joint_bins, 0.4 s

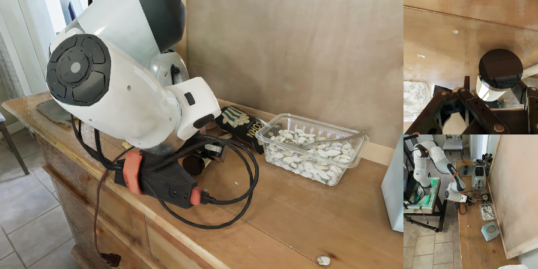R joints 10 20 -41 -129 93 136 -126, 569 -228 27, 66 26 -71, -37 93 0, 60. Camera 274 -576 328, 56 67 -49, 76 -65 -2

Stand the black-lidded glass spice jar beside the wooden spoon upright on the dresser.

128 128 128 128 128 128 128 172
